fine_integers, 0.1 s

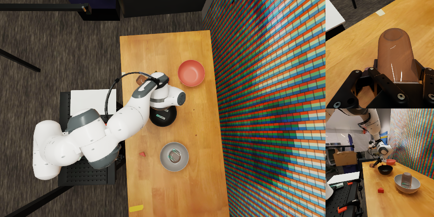R 407 372 31, -57 38 -73, 58 82 -2, 68. Camera 502 87 1246, 0 11 -99, 100 1 1
40685,37193,3096,-7395,-22869,-2652,6779

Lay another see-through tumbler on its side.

41471,37550,3089,-7354,-22739,-2989,2737
